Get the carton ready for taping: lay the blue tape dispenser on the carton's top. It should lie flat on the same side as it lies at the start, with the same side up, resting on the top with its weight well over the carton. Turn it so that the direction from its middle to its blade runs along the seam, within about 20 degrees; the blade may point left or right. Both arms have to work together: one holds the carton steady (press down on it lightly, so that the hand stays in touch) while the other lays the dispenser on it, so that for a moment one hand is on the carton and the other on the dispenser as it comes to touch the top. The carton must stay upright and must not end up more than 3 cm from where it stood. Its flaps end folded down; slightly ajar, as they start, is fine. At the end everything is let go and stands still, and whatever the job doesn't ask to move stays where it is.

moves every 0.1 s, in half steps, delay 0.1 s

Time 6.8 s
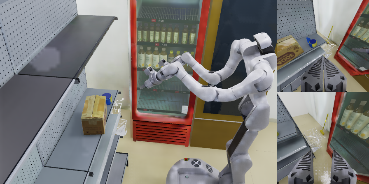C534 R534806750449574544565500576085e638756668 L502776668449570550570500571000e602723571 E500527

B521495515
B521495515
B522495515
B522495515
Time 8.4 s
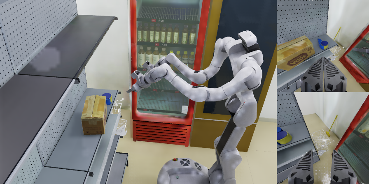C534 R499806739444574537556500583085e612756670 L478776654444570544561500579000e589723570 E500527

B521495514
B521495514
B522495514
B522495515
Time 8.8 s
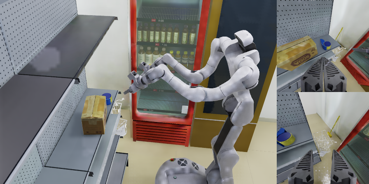C534 R491806736443574535553500585085e606756670 L472776650443570542559500581000e585723570 E500527

B522495515
B522496515
B522496515
B521496515
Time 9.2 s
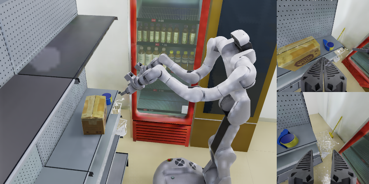C534 R483806733442574534551500586085e600756671 L466776646441570540557500582000e582723569 E500527

B522496515
B522497515
B522497515
B522497514
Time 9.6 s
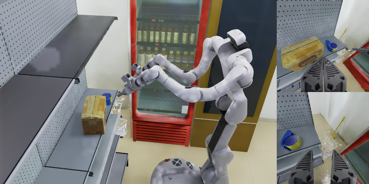C534 R474806729441574532548500588085e593756671 L461776642440570539554500584000e579723569 E500527

B522497514
B522497514
B522497515
B522497515
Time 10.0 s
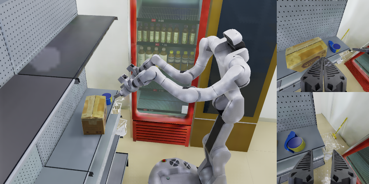C534 R467806725440574530545500589085e587756670 L456776638439570537552500586000e576723568 E500527

B522497515
B522497515
B522497515
B522497515
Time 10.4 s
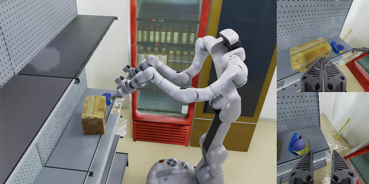C534 R459806721439574528543500590085e581756669 L450776633438570535549500587000e572723567 E500527

B522497515
B522497514
B522497514
B522497514
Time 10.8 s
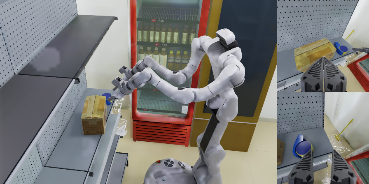C534 R451806717438574527540500592085e575756669 L445776629437570533546500589000e569723566 E500527

B522497515
B522497515
B522497515
B522497515
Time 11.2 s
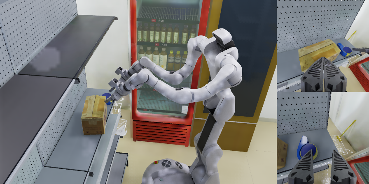C534 R443806712438574525537500593085e568756668 L440776624436570531544500590000e566723565 E500527

B522497515
B522497515
B522497515
B522497514
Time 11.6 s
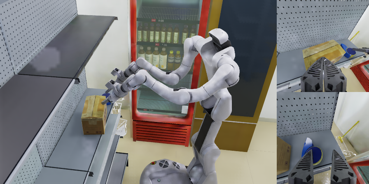C534 R436806707437574523534500594085e562756666 L435776619435570529541500591000e563723563 E500527

B522497514
B522497515
B522497515
B522496515
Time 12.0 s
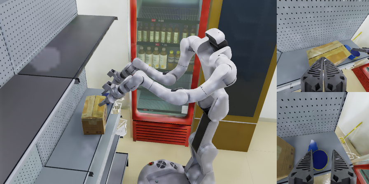C534 R428806702436574521532500595085e556756665 L431776614434570527538500592000e560723562 E500527

B522496515
B522496515
B523497515
B523497515
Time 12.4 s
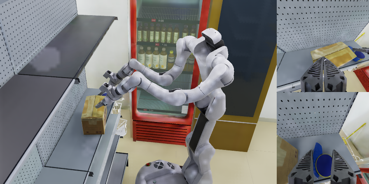C534 R421806696436574519529500596085e550756663 L426776608433570525535500593000e557723561 E500527

B518498510
B513498506
B508499503
hold
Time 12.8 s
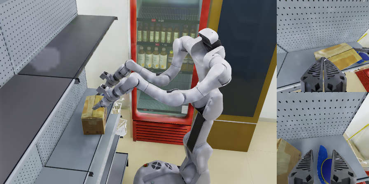C534 R416806693435574518527500596085e546756662 L423776605433570524534500594000e554722560 E500527

hold
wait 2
R489518506 L481516494498508499500
R476536512498502499500 L463534491498516499500
R471544512 L458538481499516502500
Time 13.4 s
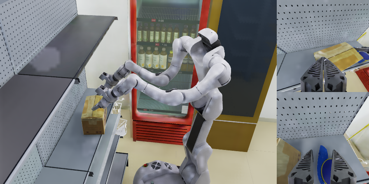C534 R415810694436575518527500596085e544756663 L419781605435571527539500592000e552718559 E500527

R472544510 L465538481499512502500
R475544507 L480534490500506500500
R477542508 L491524496
R485522505501502503460 L497512501
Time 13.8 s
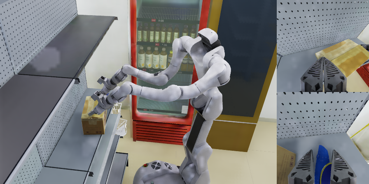C534 R410820695436575518528501596085e543756665 L415787602436570531544500590000e549711560 E500527

R490502502501502503460 L499504502
R496496500501500503460 L501504503
R496496500500500500460 L502504501
R496496500500500500460 L502504501
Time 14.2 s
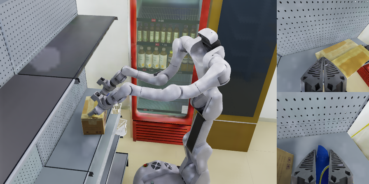C534 R410821695436575518528501596060e543756666 L415787602436570531544500590000e549710560 E500527

R497496501500500500460 L502504501
R499480502 L502504501
R499466502 L502504501
R497460501
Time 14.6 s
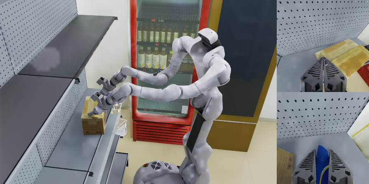C534 R409818695436575518528501596060e542755665 L415787602436570531544501590000e549710560 E500527

R497476501
R497482501
R499482502
R499480502
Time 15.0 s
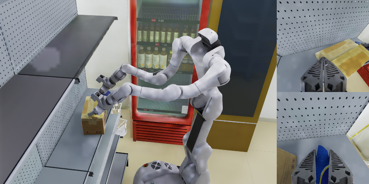C534 R409813695436575518528500596060e541755665 L415787602436570531544501590000e549710560 E500527

R499484502e499502508
R499486502e498502510
R500486504
R501488498
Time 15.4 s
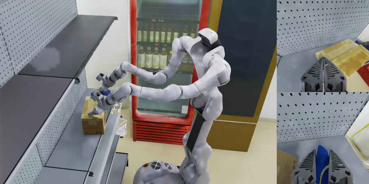C534 R409811696436575519529501596060e540754666 L415787602436570531544501590000e549710560 E500527

R500488496
R498490495
R498492495
R498494495
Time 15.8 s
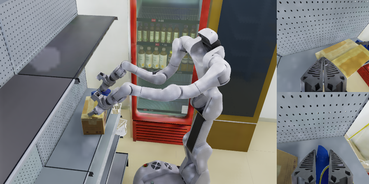C534 R409810696436575519529500596060e540754666 L415787602436570531544501590000e549710560 E500527

R498496495
R498496495
R498496495
R500498496
hold
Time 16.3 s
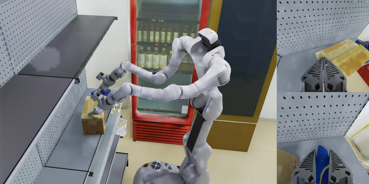C534 R409809696436575518528501596060e540754666 L415787602436570531544501590000e549710560 E500527

hold
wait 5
R500480489500490500490
R501462481500480500490
R503440477502470501490
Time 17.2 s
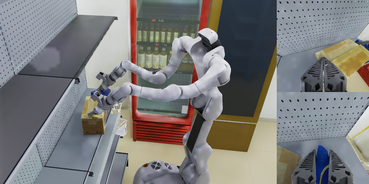C534 R409805692435575513521502598060e539754671 L415787602436570531544501590000e549710560 E500527

R507432477502466501490
R511420485506460500490e478488694
R515408485507454499490e470464693
R517406481507452499490e466444683
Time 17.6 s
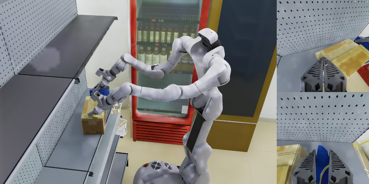C534 R409793682433574497500504600060e536753690 L415787602436570531544501590000e549710560 E500527

R513406484509454499490e465426663
R506420492508460501490e470422624
R497432486506466502490
R497442466503466503490
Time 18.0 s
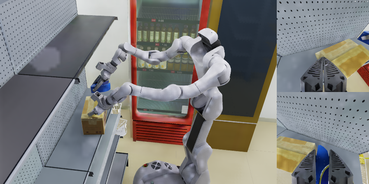C534 R413779674438575477468502595060e531741715 L415787602436570531544501590000e549710560 E500527

R497450460503466503490e481424568
R496458453501466503490e483422562
R491456453500468504490
R489462448500468506490
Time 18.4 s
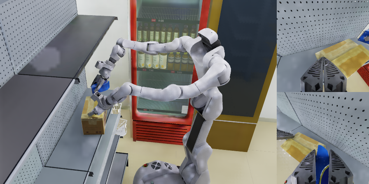C534 R415774662446576463445502583060e527729724 L415787602436570531544501590000e549710560 E500527

R491470438500468506490
R488474460500480504490e482464506
R488474456498480504490e479470498
R491476442498474506490
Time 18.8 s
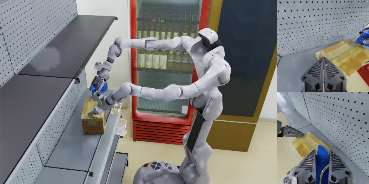C534 R417774651455576453429502571060e523723725 L415787602436570531544501590000e549710560 E500527

R490476450498478506490
R492478445497478503490
R496484436497472503490
R495480444497478503490
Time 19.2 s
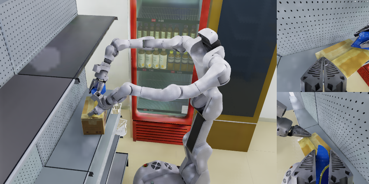C534 R418773639464576445417502556060e519720721 L415787602436570531544501590000e549710560 E500527

R492478445498478506490
R497486434498472504490
R498486443497478503490
R493486443497478503490
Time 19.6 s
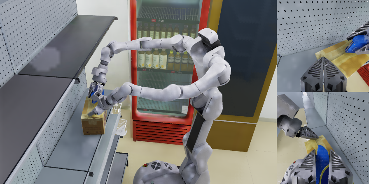C534 R419772628473575439409502542060e514719715 L415787602436570531544501590000e549710560 E500527

R498502447499476502490
R497498445498478504490
R494504463498486504490
R495516481499492502490
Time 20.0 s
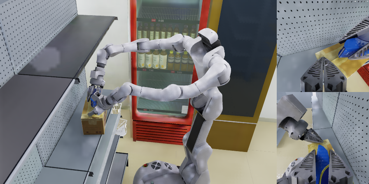C534 R420774619481575436404501529060e511719708 L415787602436570531544501590000e549710560 E500527

R495520491
R497516492
R498516495499498502490
R498514499
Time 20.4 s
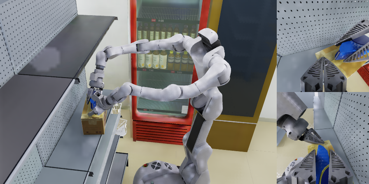C534 R420777617482574435404501528060e510720706 L415787602436570531544501590000e549710560 E500527

R499514502
R499514502
R498516504
R497514503
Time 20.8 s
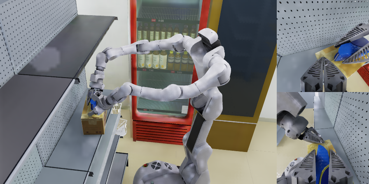C534 R420779617482574435404501527060e511721706 L415787602436570531544501590000e549710560 E500527

R497516503
R497512503
R498508504
R498504504
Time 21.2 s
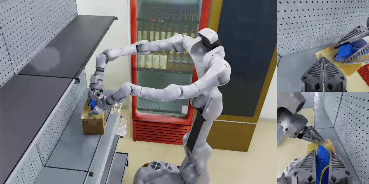C534 R420781617482574435404501527060e511721706 L415787602436570531544501590000e549710560 E500527

R497504503
R497504501
R497504501
R499502502
hold
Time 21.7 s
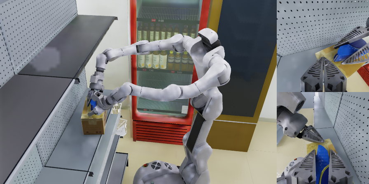C534 R420781617482574435404501527060e511721706 L415787602436570531544501590000e549710560 E500527

R497500501500500500531
R497500501500500500531
R500500500500500500528
R501500498500498500506
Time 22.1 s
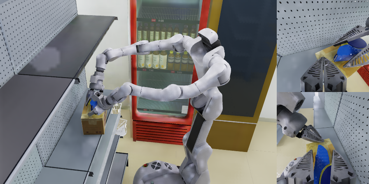C534 R419781618482574436404500527088e511721706 L415787602436570531544501590000e549710560 E500527

hold
hold
hold
R502478510 L504486500
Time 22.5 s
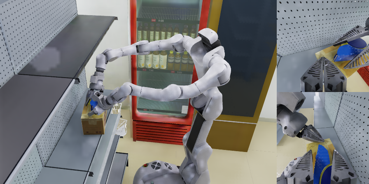C534 R419781618482574435404501527089e511721706 L415787602436570531544501590000e549711560 E500527

R505460519 L508470497
R506436533 L509448493
R506416537 L510434491
R505422535 L509438493
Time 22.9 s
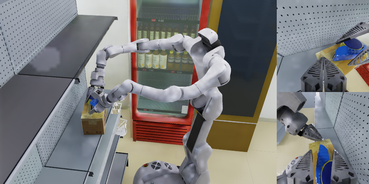C534 R421772623483575436403501526089e511718710 L417780602436571530544501590000e550711557 E500527

R503436529 L509448495
R502462516 L503468497
R498480506 L498480499
R500492500 L496488500
